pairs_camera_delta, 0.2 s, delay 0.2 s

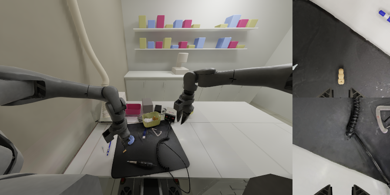R 257 180 617, 1 87 50, -53 -42 74, 23. L -150 334 570, 0 87 50, -68 -37 64, 18. Base. Camera 646, 0 -86 -50

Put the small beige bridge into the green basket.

R: position x=+0 y=+0 z=+0 rotation rx=+0.0 ry=+0.0 rz=+0.0 grip=-1 | L: position x=-6 y=+41 z=+14 rotation rx=+0.3 ry=-0.4 rz=-0.4 grip=+6 | base forward=+0 left=+0 turn_left=+0.0
